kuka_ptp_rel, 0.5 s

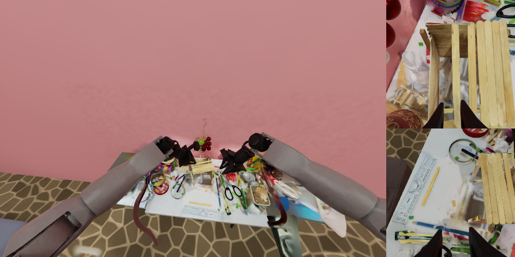R joints -41 -47 54 99 -12 -23 71, 522 -83 184, -13 63 -76, 98 21 1, 26. L joints 38 39 -51 -92 14 37 53, 603 58 140, 13 -63 -77, -98 -20 0, 16. Torso joints -485. Base. Camera 157 58 755, 76 0 -65, 1 -100 0

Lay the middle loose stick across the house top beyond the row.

R: GRIP(26.1)
L: PTP_REL {A1 -0.38, A2 0.07, A3 -0.09, A4 -0.04, A5 0.00, A6 -0.11, A7 -0.39}
L: GRIP(17.0)
